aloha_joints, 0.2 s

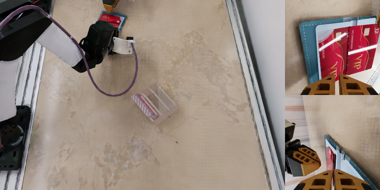R joints 43 119 48 43 -27 76, 301 79 37, 27 86 -43, -12 -41 -90, 0. L joints -2 112 65 -57 40 20, 277 190 36, -21 -63 -75, -23 -71 66, 0. Camera 382 -537 753, 2 44 -90, 100 -3 1
[-0.029, 1.946, 1.131, -0.990, 0.695, 0.348, 0.00, 0.750, 2.084, 0.837, 0.751, -0.471, 1.319, 0.00]

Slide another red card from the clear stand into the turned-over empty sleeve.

[-0.018, 1.992, 1.099, -0.918, 0.695, 0.352, 0.00, 0.750, 2.084, 0.837, 0.751, -0.471, 1.319, 0.00]
